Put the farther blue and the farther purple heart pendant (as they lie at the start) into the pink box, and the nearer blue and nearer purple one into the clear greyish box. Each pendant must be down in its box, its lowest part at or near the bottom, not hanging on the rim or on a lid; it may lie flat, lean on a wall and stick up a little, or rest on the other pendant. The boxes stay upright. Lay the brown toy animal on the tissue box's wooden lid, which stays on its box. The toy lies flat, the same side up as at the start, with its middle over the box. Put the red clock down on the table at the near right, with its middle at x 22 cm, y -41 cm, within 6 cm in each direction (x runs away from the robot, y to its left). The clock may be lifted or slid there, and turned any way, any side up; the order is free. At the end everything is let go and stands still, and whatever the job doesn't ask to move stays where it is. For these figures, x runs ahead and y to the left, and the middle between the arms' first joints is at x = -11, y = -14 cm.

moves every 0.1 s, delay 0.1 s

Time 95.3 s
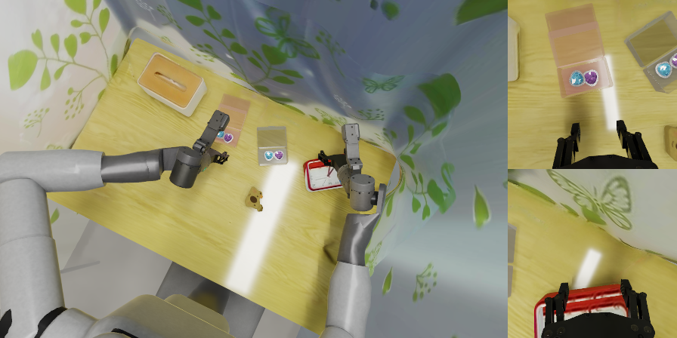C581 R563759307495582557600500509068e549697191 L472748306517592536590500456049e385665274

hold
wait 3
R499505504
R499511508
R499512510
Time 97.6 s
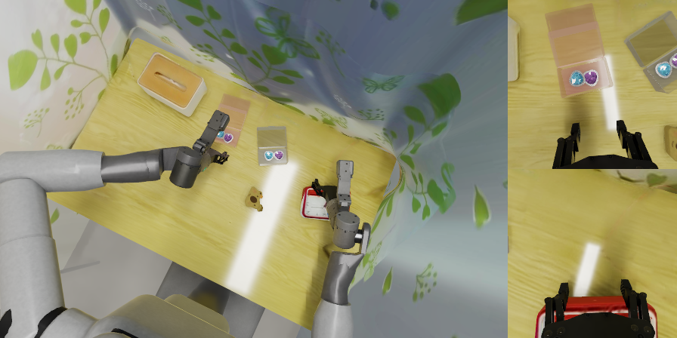C581 R559766281504583556600500493068e541709165 L472748306517592536590500456049e385665274

R497504466
R496503463
R497504466
R497504466497500500500
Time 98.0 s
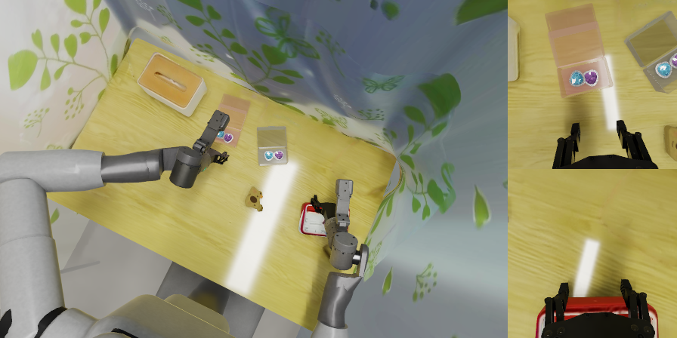C581 R558767268505583556600500491068e540710153 L472748306517592536590500456049e385665274

R497503466e503493470
R497503469e503492472
R499502481
R499501484
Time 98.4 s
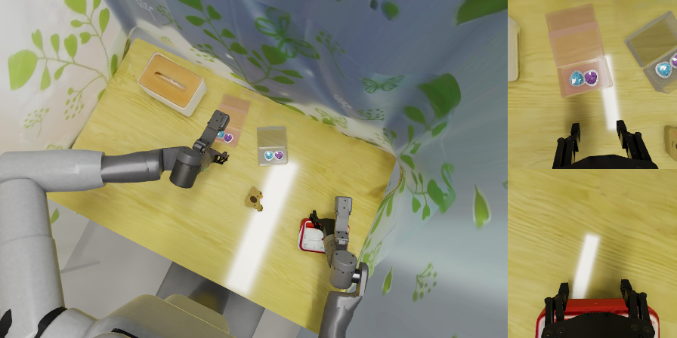C581 R557768257505584554600500491068e540708143 L472748306517592536590500456049e385665274

R499500485
R499501484
R498501487
R499500490
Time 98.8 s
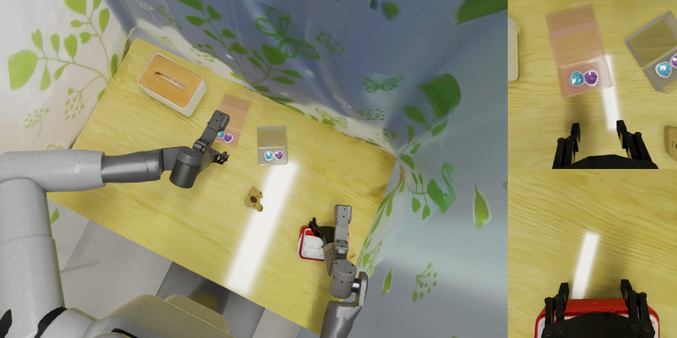C581 R556768252505584554600500491069e539706138 L472748306517592536590500456049e385665274

R499500491e506494493
R499500491499500500500e507494493
R499501491
R498501491
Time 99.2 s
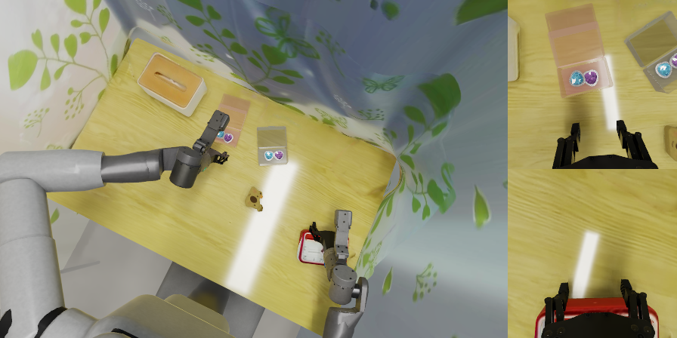C581 R556767249505584554600500491069e540705135 L472748306517592536590500456049e385665274

R500501494
R500500497
hold
hold
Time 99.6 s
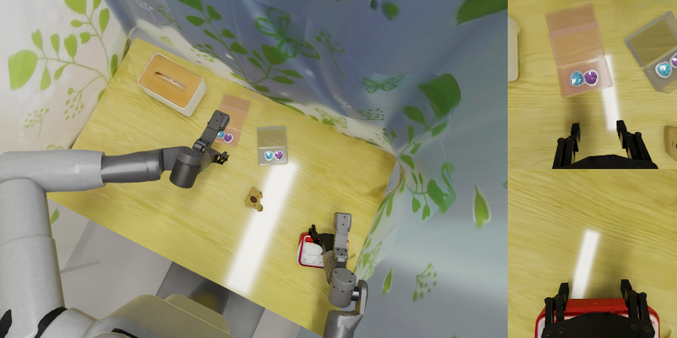C581 R556768247505584553600500491069e540704134 L472748306517592536590500456049e385666274

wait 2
R501498502 L509502488499498500524
R501495505 L518504476498496501524
R501493508 L523507468497496501514
R500485506 L523507469498496500500
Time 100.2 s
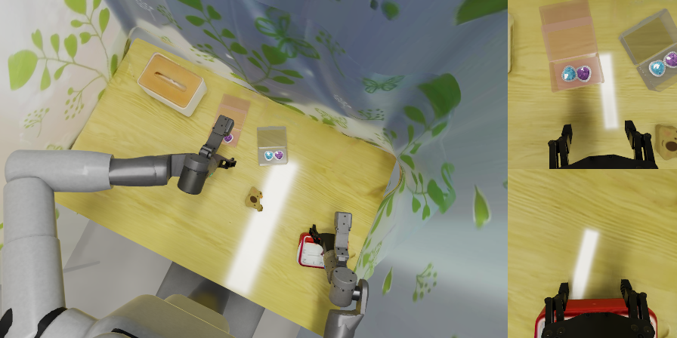C581 R557767248505585553600500491069e541704134 L477749299514593535592501461072e391668275

R499476504 L523507468498496500500
R501474503 L520506470497496501500
R502473494505500499500e506489484 L515505479498497501500
R501470484508500499500e503481467 L510504487
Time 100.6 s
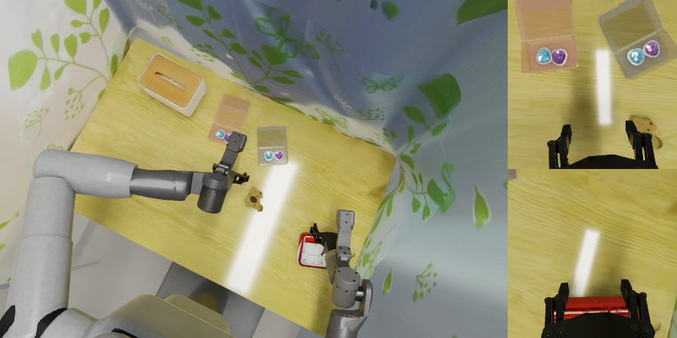C581 R556757248504583556600501491069e541703132 L485750289512593534594500467072e400672276

R501479481506500498500 L506503490499499500500e510495503
R500485485505500499500 L511506483498497500500e519497502
R500486486506500499500 L519505477499495501500
R501487487505500499500 L520506474499496501500
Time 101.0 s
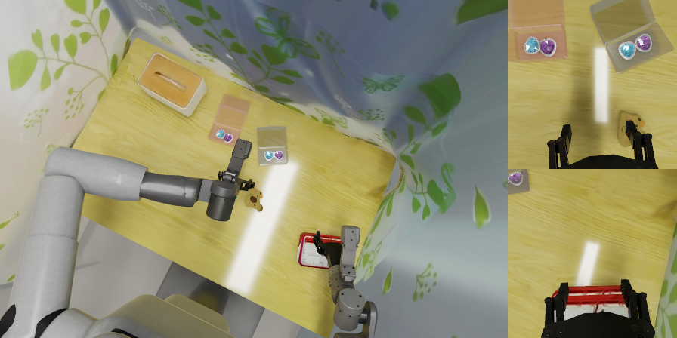C581 R556749242506577563600500491069e541697122 L490752283510594533596500472072e407672276

R500495492e503488487 L517511475498496501500
R500498498e506492495 L513514478498496501500
L512511484499497501500
L509509487
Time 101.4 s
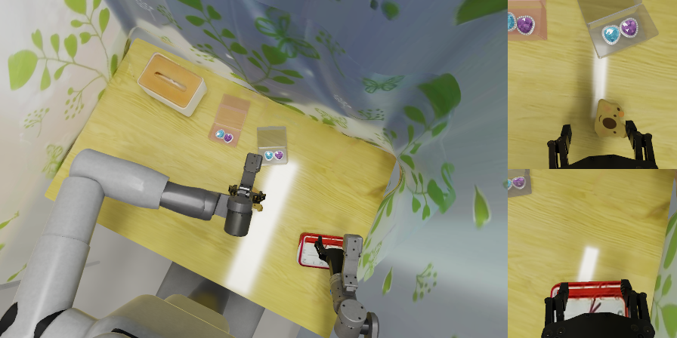C581 R557747240506576564600500491069e542694118 L497756274508595531597500477072e417674275

L507508489499498501500
L504509492
L502510494499499500500
Re506495498 L501510495
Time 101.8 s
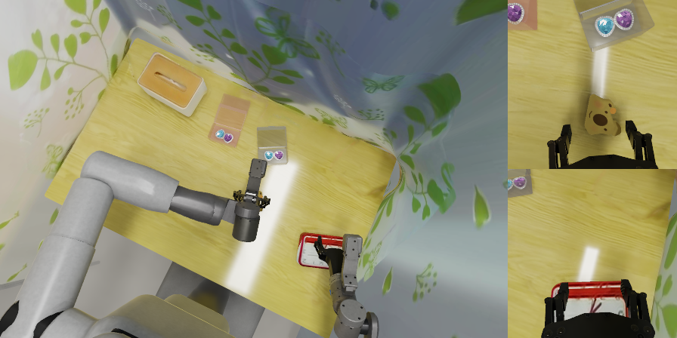C581 R557747240506576564600500491069e542693118 L499759272507595531598500479072e421675274

Re507494498 L501508495499499500500
L501508495
L502508496499499501500
L501508496
